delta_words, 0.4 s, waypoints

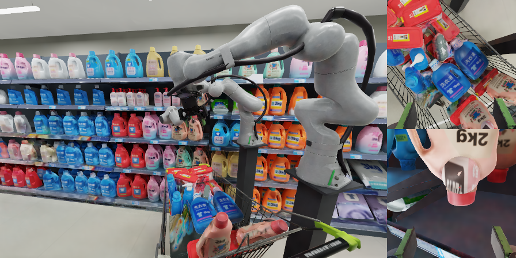R -55 199 1383, 64 6 77, -77 1 64, 87. L 16 142 699, 28 93 25, 91 -18 -37, 88. Camera 1394, 0 23 97, 100 0 0

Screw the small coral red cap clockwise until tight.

R right 1 up 3 away 4 tipaway 2 open 1 L right 0 close 1
